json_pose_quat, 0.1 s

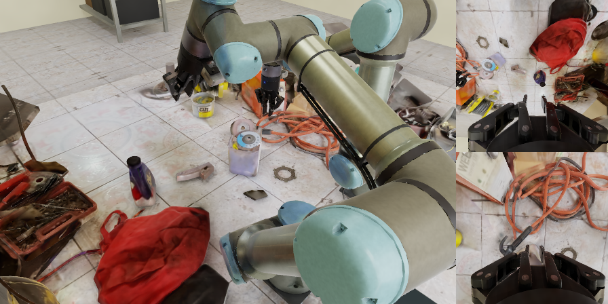R 491 -214 172, -1 0 -100, -100 -5 1, 26. L 375 288 485, 49 -1 -87, 1 100 -1, 36. Camera -252 719 884, 57 -54 -62, -68 -73 1
{"right": {"position": [0.491, -0.214, 0.172], "rotation": [0.002, 0.726, -0.687, -0.005], "gripper": 0.026}, "left": {"position": [0.375, 0.288, 0.485], "rotation": [0.254, 0.004, 0.967, -0.007], "gripper": 0.036}}

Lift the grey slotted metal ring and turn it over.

{"right": {"position": [0.421, -0.170, 0.135], "rotation": [0.000, 0.674, -0.739, -0.002]}}
